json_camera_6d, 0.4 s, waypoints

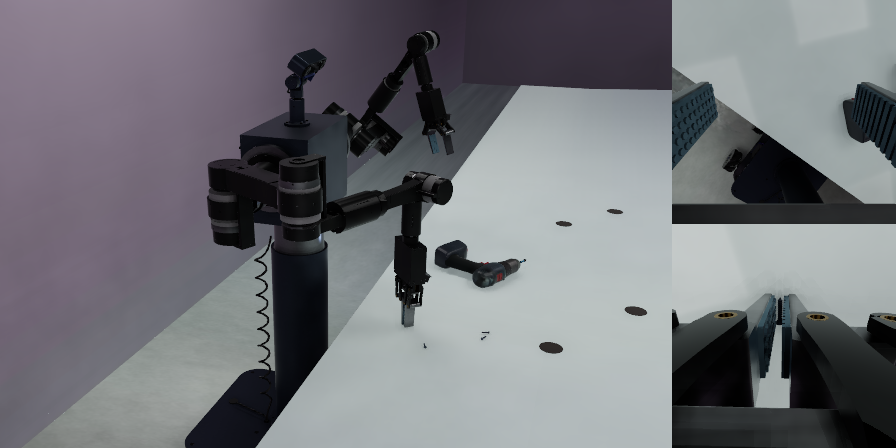R 175 234 1797, 0 94 34, 35 32 -88, 5. L 338 -221 2313, 27 94 22, 34 12 -93, 84. Base. Camera 853, 0 -94 -34
{"right": {"position": [0.175, 0.234, 1.797], "rotation": [0.938, -0.115, 0.326, 0.346, 0.317, -0.883], "gripper": 0.005}, "left": {"position": [0.338, -0.221, 2.313], "rotation": [0.901, -0.327, 0.284, 0.338, 0.121, -0.933], "gripper": 0.084}, "base": [0.000, 0.000, 0.000]}

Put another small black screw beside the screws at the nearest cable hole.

{"right": {"position": [0.196, 0.210, 1.781], "rotation": [0.909, -0.142, 0.392, 0.417, 0.305, -0.856], "gripper": 0.006}, "left": {"position": [0.338, -0.221, 2.313], "rotation": [0.901, -0.328, 0.284, 0.337, 0.119, -0.934], "gripper": 0.084}, "base": [0.000, 0.000, 0.000]}
